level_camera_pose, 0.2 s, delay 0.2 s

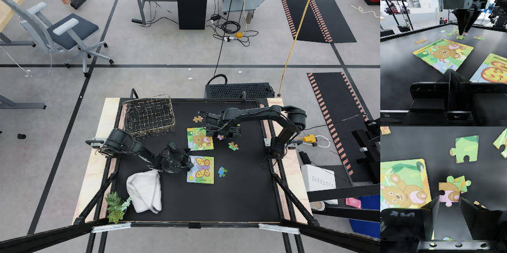R 178 870 334, -1 100 0, 100 1 -4, 40. L -11 897 258, 68 39 62, 67 0 -74, 0. Camera 910, 0 91 42, 100 0 0
R545718333499600500600501496040 L497724314568539562567500426000

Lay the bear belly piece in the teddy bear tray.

R526721331499600500600501504036
